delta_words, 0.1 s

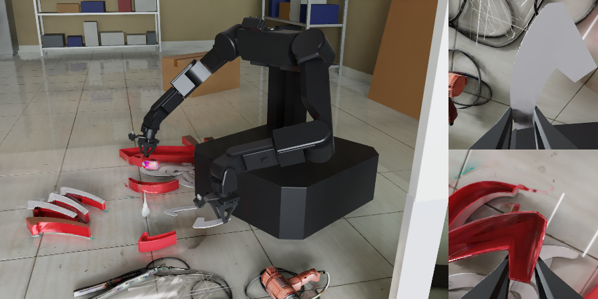R -381 764 2007, -22 96 -18, -65 -1 76, 27. L -4 706 1284, 0 100 2, -61 -1 80, 24. Base. Camera 892, 0 34 94, 100 0 0

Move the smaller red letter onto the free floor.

R up 1 near 1 tipaway 0 close 27 L close 24 B500500498
